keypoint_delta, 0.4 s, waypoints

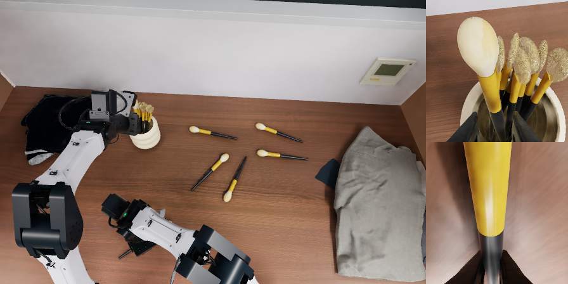R -210 889 120, -21 96 -18, 58 -2 -81, 12. L -249 771 497, 17 75 64, 98 -4 -21, 26. Camera 903, 2 88 47, 100 -2 0

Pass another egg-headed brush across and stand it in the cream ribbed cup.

R515454505500499490492502514 L500500500504501498496501500
